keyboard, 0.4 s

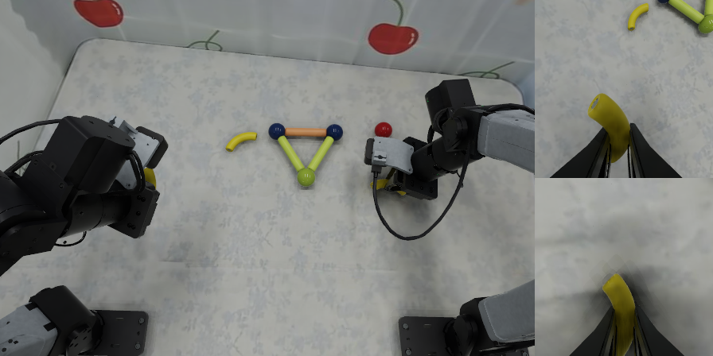R 232 674 284, -33 94 6, 19 1 98, 17. L -184 523 204, 20 88 44, 91 1 -42, 17. Camera 696, -1 92 40, 100 1 0

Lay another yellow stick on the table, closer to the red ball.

R> z43 L> x17
